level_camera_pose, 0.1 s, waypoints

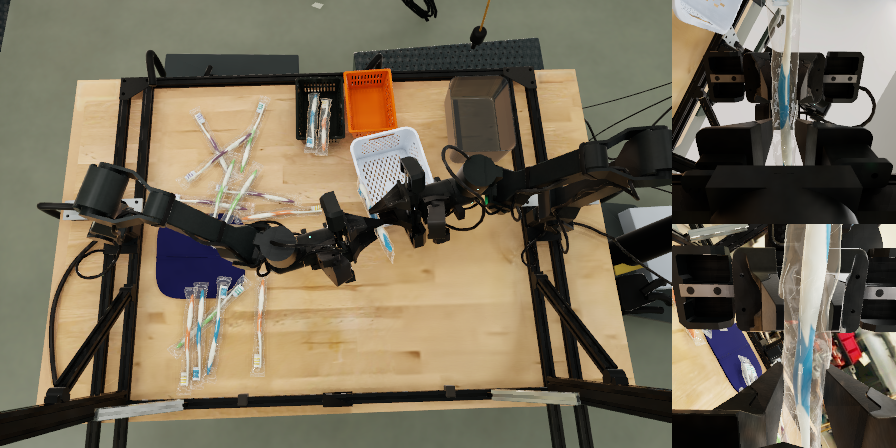R 72 834 245, -96 1 -28, -15 -87 47, 19. L 74 818 216, 96 0 29, -15 -87 48, 19. Camera 1027, 0 96 26, 100 0 0
R518709311404501472485413547019 L519704304596500529485413548019

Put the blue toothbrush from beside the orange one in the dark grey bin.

R518708312404500471486413548000 L519704304596500529485413548039
